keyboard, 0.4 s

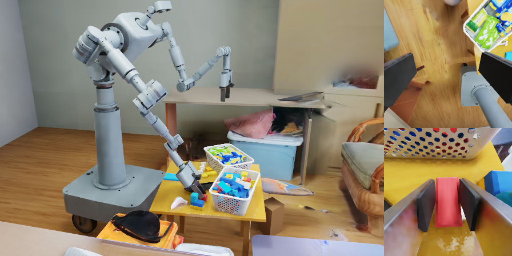R 53 942 1569, 58 79 -19, -29 -1 -96, 31. L 219 591 2196, 0 100 -1, -38 -1 -93, 88. Camera 983, 0 34 94, 100 0 0

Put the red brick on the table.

R> d2 f7 w1 z20
